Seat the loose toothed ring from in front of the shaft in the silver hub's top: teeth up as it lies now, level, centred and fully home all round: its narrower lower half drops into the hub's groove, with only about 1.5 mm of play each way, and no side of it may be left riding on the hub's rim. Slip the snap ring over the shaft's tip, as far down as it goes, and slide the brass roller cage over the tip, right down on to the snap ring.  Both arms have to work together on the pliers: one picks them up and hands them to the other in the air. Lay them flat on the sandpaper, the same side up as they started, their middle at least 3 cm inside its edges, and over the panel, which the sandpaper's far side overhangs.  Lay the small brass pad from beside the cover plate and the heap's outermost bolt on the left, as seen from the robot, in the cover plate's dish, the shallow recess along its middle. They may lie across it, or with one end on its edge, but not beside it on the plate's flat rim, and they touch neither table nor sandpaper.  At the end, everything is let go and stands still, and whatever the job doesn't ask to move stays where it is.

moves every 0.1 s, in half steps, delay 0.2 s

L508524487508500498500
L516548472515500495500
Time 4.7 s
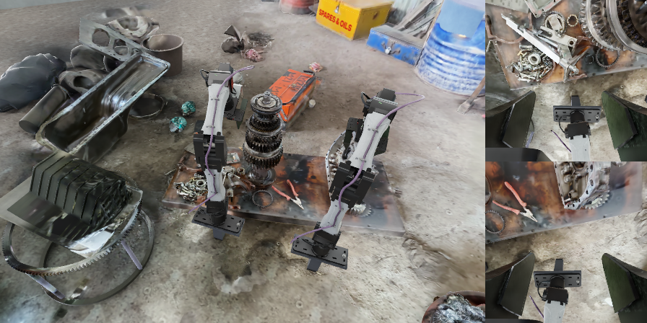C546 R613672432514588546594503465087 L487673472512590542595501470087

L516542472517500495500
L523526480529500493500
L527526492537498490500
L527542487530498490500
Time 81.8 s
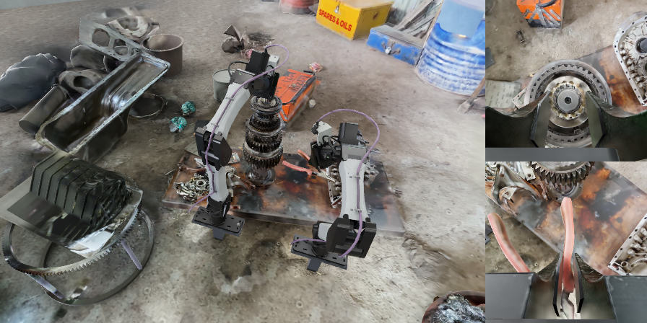C546 R569682429456558569585503552013 L528649493541551576588500452045

L495506497
L495506497
L495506497
L497506497
L497506497
L497506497
L497504497
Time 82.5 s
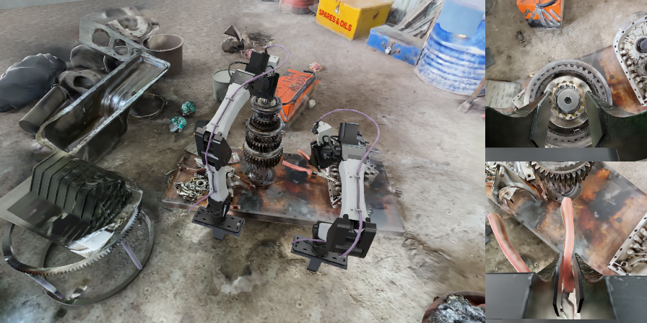C546 R569682429456558569585503552013 L528649493541551576588500452045

L497504497
L497504497
L497504497
L497504497
L497504497
L497504497
L497504497498500501518
L497504497498500501518
L497502497500500500515
L497496499
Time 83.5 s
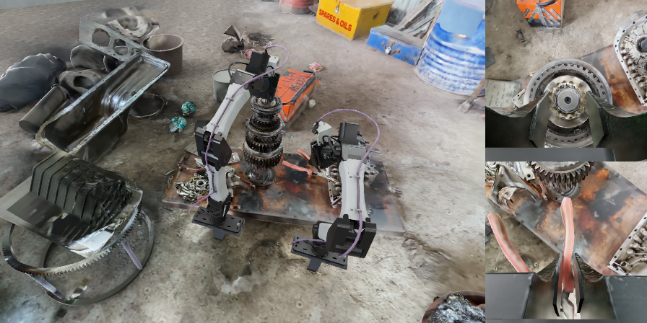C546 R569682429456558569585503552013 L528650492540552575588501452061

L498492501
L498486501
L498484501
L500456500
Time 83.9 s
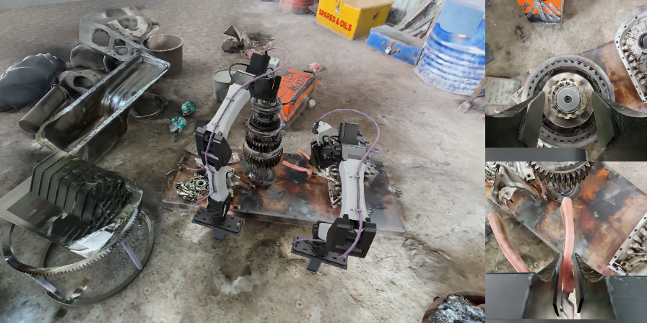C546 R569682429456558569585503552013 L528652492540553575588501452061

L501428502
L501416504
L501440504
L491492486492508507500
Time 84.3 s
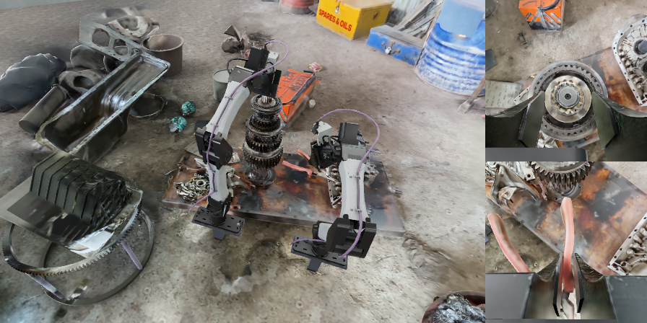C546 R569682429456558569585503552013 L528638492542545579588500453061

L482522470492514507500
L475540449497524503500
L470520438511532494500
L481494433524542484500
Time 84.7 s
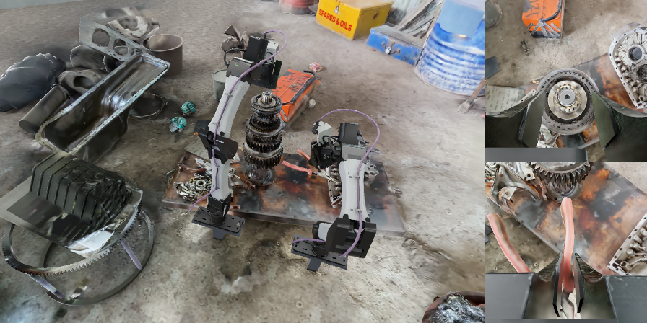C546 R569682429456558569585503552013 L524641486544551574586500449061

L495482432531550478500
L515480462528542483500
L531486465520548490500
L541492464515554493500
